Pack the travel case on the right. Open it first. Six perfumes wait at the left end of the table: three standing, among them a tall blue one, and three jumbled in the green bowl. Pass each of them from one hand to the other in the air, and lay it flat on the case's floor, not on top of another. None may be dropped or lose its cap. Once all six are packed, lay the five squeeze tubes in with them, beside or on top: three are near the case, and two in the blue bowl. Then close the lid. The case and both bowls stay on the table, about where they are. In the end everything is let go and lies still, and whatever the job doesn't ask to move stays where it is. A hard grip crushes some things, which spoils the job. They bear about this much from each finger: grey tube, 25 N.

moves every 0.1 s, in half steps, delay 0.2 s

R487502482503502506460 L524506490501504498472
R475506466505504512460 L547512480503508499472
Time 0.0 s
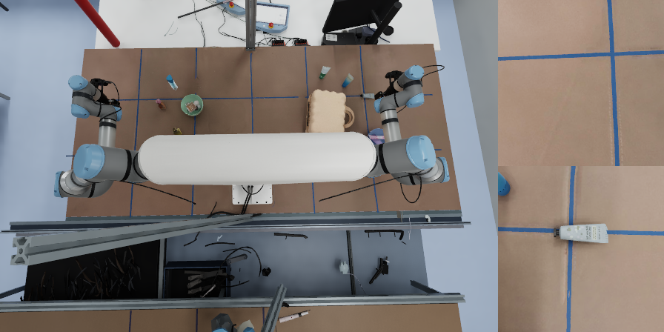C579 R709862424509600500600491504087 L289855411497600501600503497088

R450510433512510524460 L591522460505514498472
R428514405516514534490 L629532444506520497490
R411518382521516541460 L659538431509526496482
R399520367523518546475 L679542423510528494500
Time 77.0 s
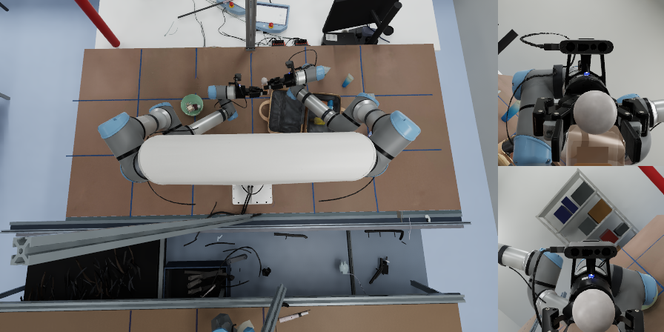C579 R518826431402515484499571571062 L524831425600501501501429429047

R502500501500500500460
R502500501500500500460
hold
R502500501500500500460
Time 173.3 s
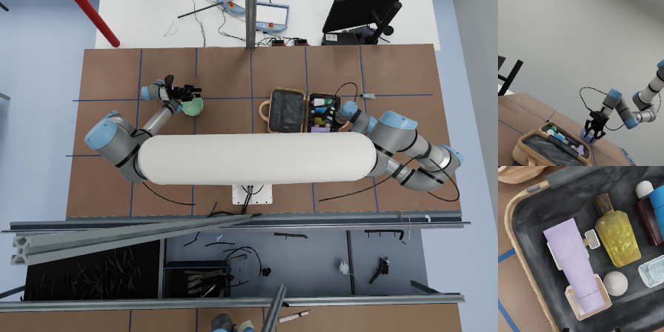C579 R635877384511599504559490580042 L430831424600500501501450413057

R574480471519602494500
R574480471519602494500
R576480472519602494500
R576480472519602494500
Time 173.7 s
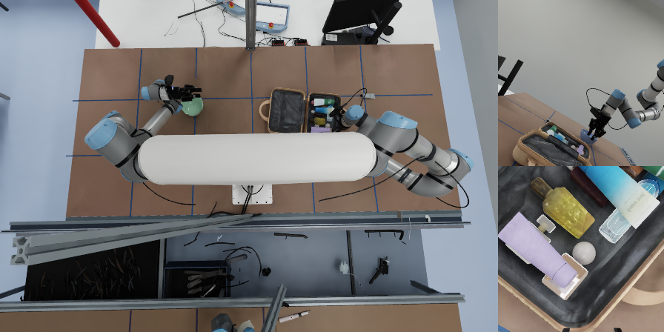C579 R644875381516599506587483547042 L430831424600500501501450413057

R576478472519602494500
R576478472519604494500
R576478472519604494500
R576478472519604494500
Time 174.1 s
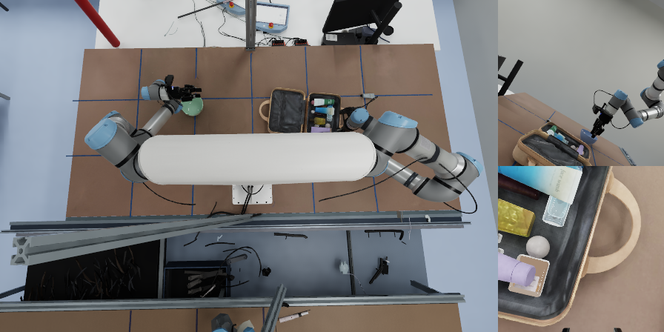C579 R653872377521598505598479506042 L430831424600500501501450413057

R576478472519602494500
R576480472519602494500
R576480472519602494500
R576480472519602494500
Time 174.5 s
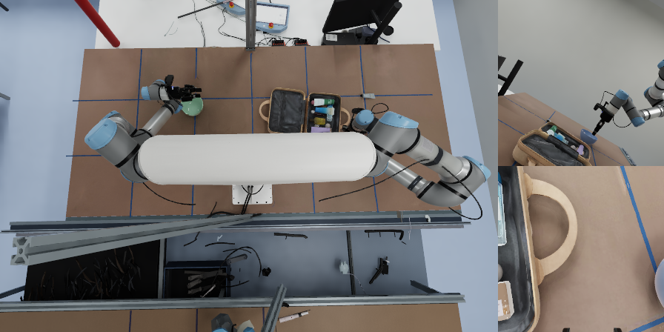C579 R662870374525597503590478463042 L430831424600500501501450413057

R574480471519604494500
R575480470519604494500
R572480471519602494500
R572480471518600496500
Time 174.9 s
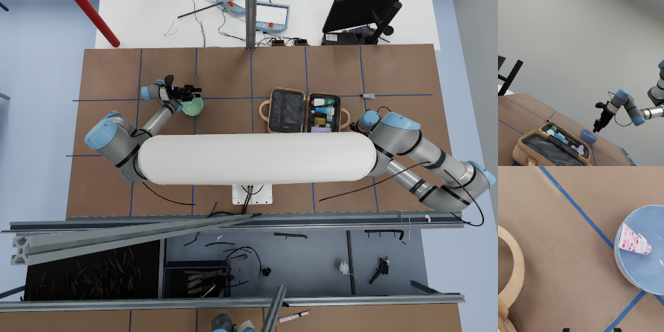C579 R671868370528596499566480427042 L430831424600500501501450413057

R563482475516586495500
R554486479514572496500
R538490484508550498500
R524494490505530498500
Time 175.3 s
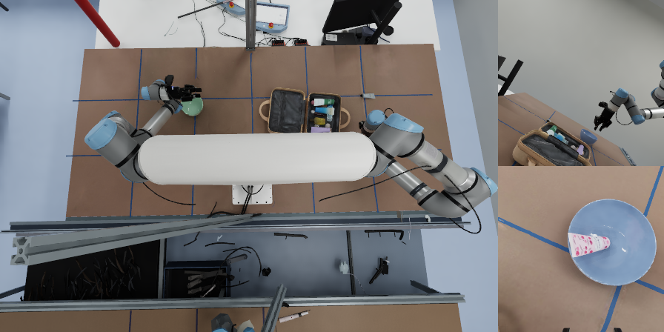C579 R679865367529596495532486406042 L430831424600500501501450413057

R514496494503516499500
R509498496500508500500
R506500497
R504500497
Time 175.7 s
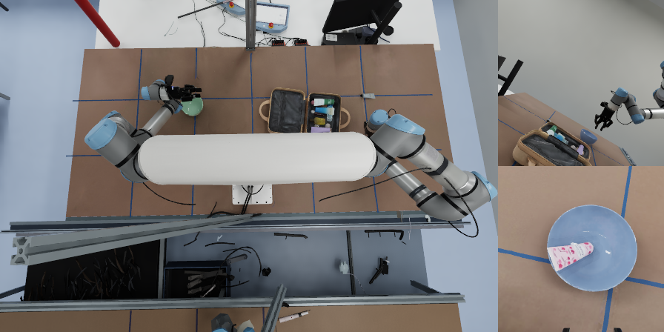C579 R682865366528596494521488403042 L430831424600500501501450413057

hold
hold
hold
hold
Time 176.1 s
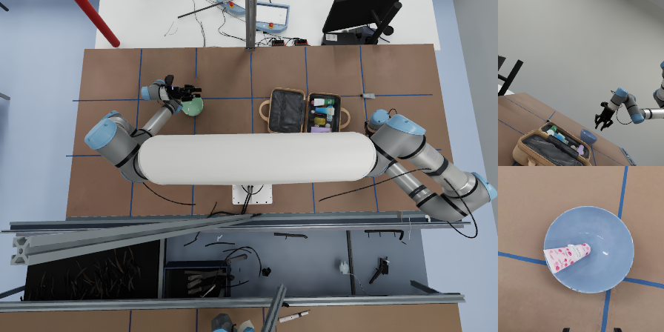C579 R682865366528596493519487403042 L430831424600500501501450413057

hold
R499472502
R499446502
R504402500503490499500
R513368498504478500500
R531398494506454501500
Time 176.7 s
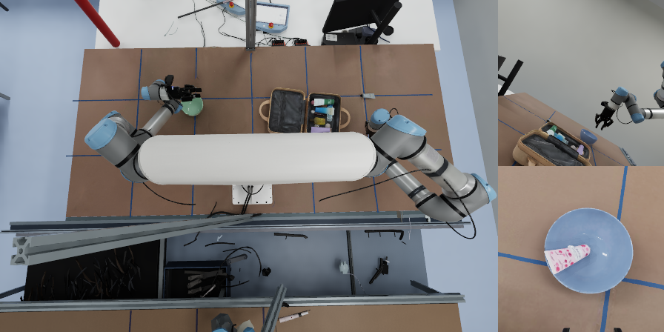C579 R682861366528596493520487403042 L430831424600500501501450413057

R547438489511434501500
R558484488512418502500
R566516487515408501500
R571534486515404501500
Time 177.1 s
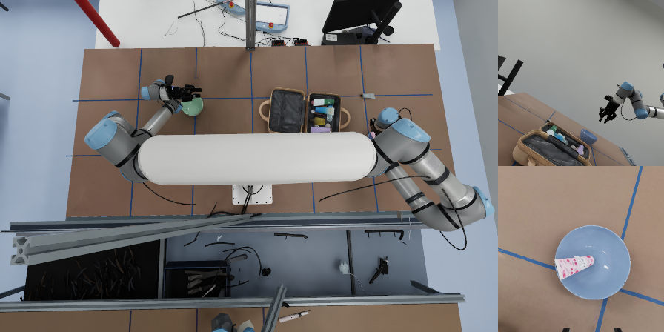C579 R685850366528596500535490407042 L430831424600500501501450413057

R571542486515400501500
R572546484515400501500
R572548484515398501500
R570550483515398501500
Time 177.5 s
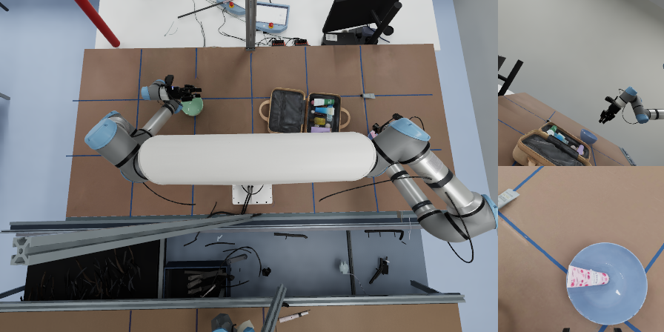C579 R694854365523596519572496431042 L430831424600500501501450413057

R571550481515398501500
R571550481515398501500
R569550485515398501500
R567550486515398501500
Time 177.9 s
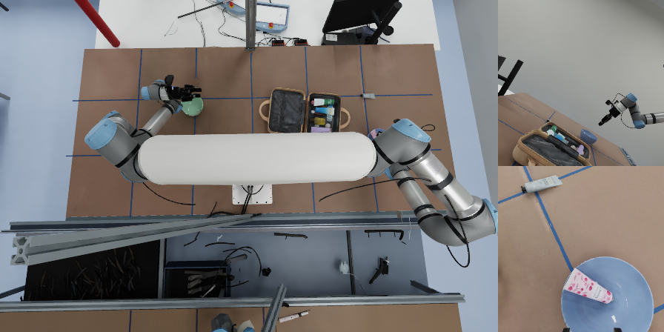C579 R703861363511594532594500467042 L430831424600500501501450413057

R567550486517400502500
R564548486516402504500
R563546488516404504500
R560544489516408504500
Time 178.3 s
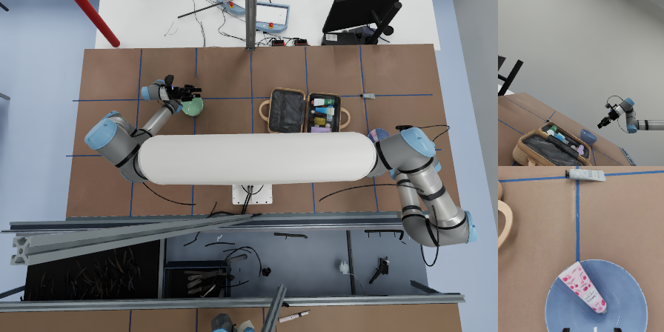C579 R712867361495592538600501509042 L430831424600500501501450413057

R558542490514412503500
R553538490514418503500
R549534490514424503500
R540528492512438504500
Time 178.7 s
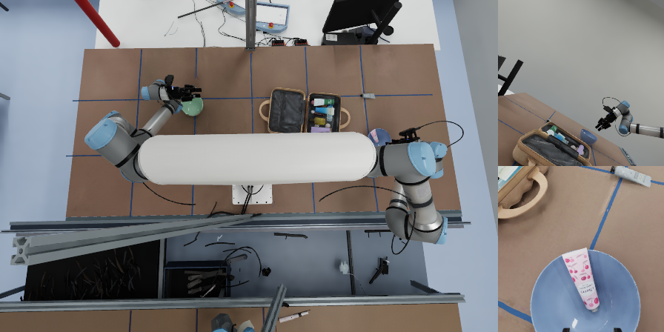C579 R719873360479590538589501546042 L430831424600500501501450413057

R532522495510450503500
R521514495507466504500
R513510498504480502500
R506506497502488501500
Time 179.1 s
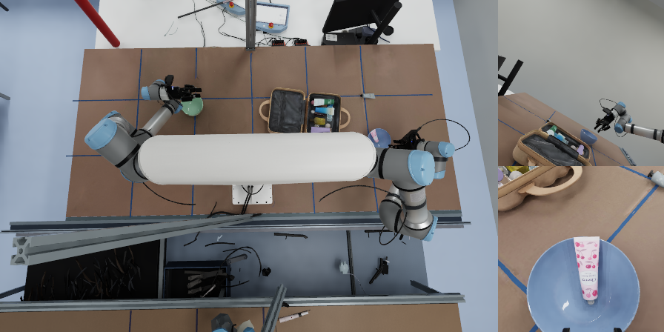C579 R724876359469588535575500567042 L430831424600500501501450413057

R504502497
hold
hold
hold
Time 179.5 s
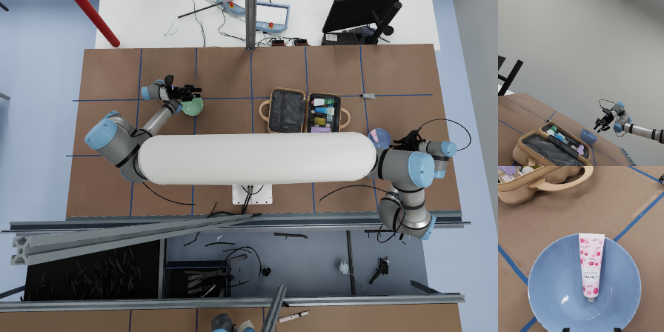C579 R724877359467588534571499570042 L430831424600500501501450413057

hold
hold
hold
hold
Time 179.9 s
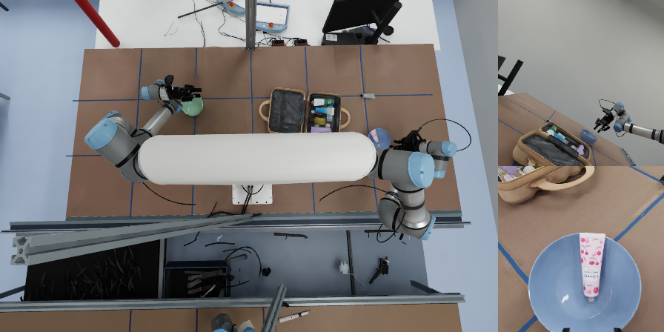C579 R725877359467588534571499571042 L430831424600500501501450413057

hold
R492504507500502500495
R484506517500502500495
R468512535498502499495
R454516553
R445526561496500498500
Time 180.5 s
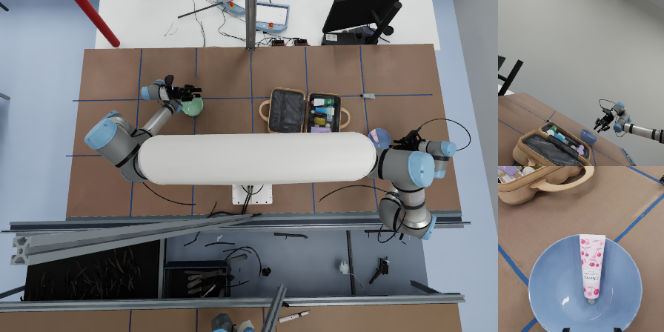C579 R723877360467588535571499570039 L430831424600500501501450413057

R439534567
R447540558
R455544546
R470534531
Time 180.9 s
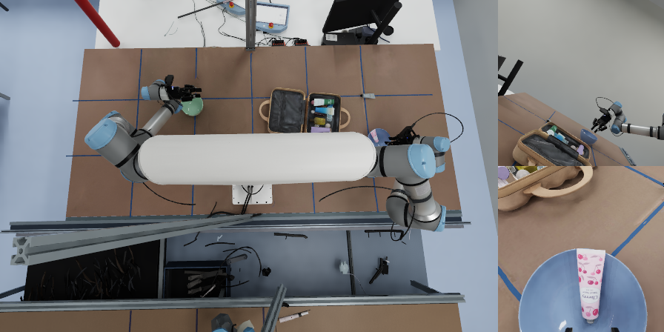C579 R717880367468589533572499570037 L430831424600500501501450413057

R481524519
R490514510
R495508504
R498504504
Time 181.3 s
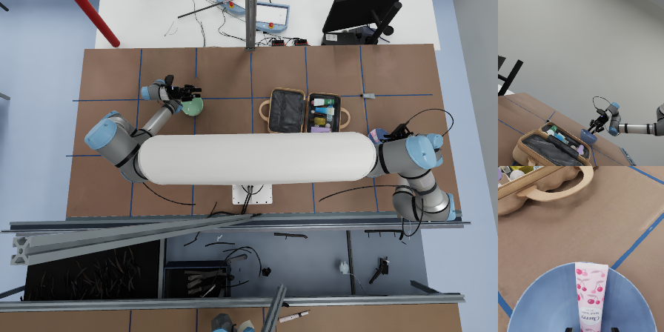C579 R713884370468589533572500570037 L430831424600500501501450413057

hold
hold
hold
hold
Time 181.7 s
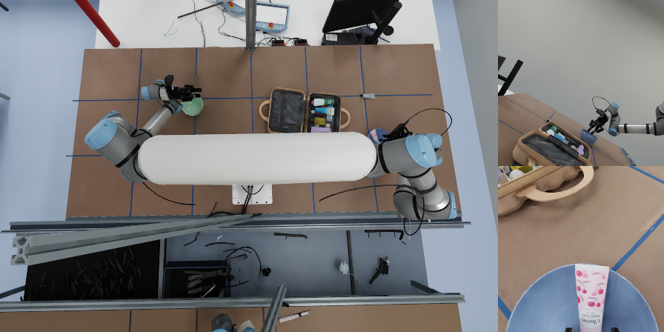C579 R713885371468589533571500570037 L430831424600500501501450413057

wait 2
R496514503
R491526509
R485542515
R480554521
R478556520
R478554520
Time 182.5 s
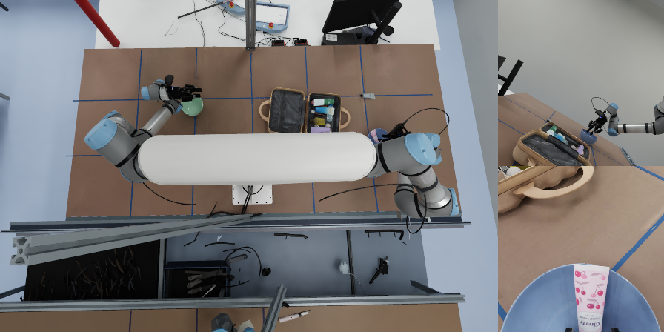C579 R712888372468589533571500570037 L430831424600500501501450413057

R480548516
R483544516
R487532511
R491520509
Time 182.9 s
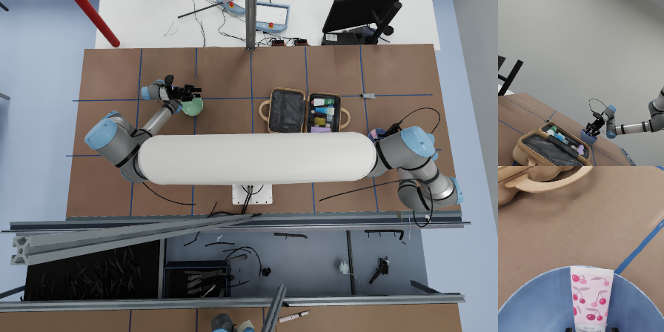C579 R710895374468589533571500570037 L430831424600500501501450413057

R494510503
R496504503
hold
hold
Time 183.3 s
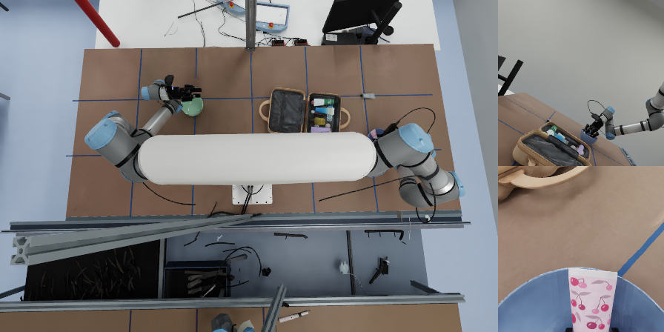C579 R709897375468589533571500570037 L430831424600500501501450413057

R500500500500500500463
R500500500498500499463
R500500500498500499463
hold
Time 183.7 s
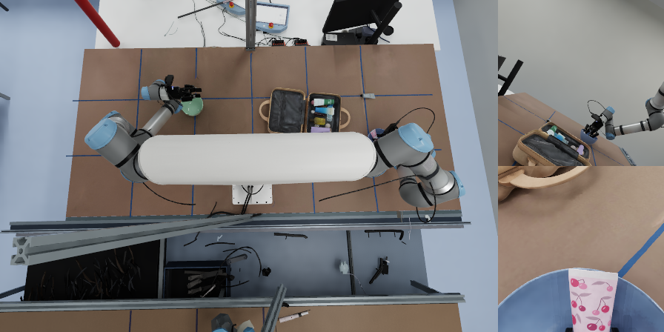C579 R709897375468589533571500570037 L430831424600500501501450413057

R500500500500500500473
R501500498500500500473
R501500498500500500473
hold
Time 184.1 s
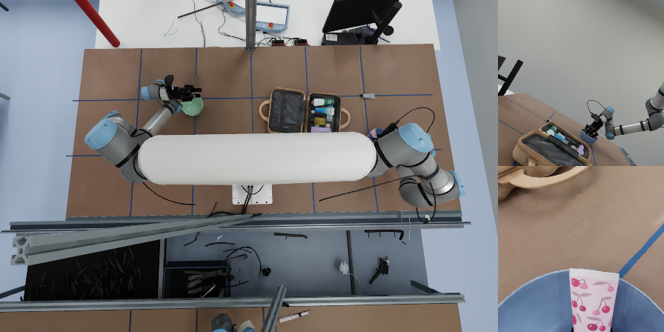C579 R709897376468589533571500570027 L430831424600500501501450413057

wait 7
R500472500
R500444500
R496406503
R492376502
R441386516488486489490
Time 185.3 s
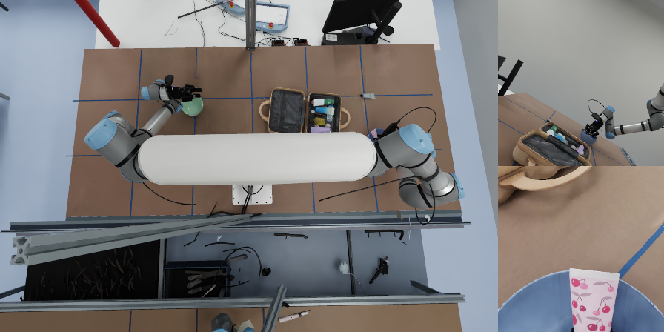C579 R709893375468589533571500570027 L430831424600500501501450413057

R392404529478474477490
R346428543468462467490
R315448549461454459490
R301460550456450454490
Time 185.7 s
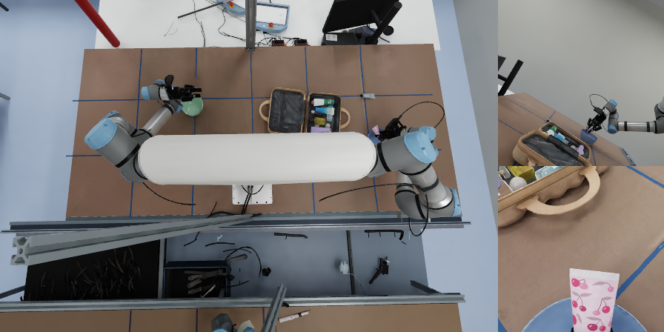C579 R704882378471592528568500573027 L430831424600500501501450413057

R295466549455450453490
R295468549455448453490
R296468548456448454490
R296468548456448454490
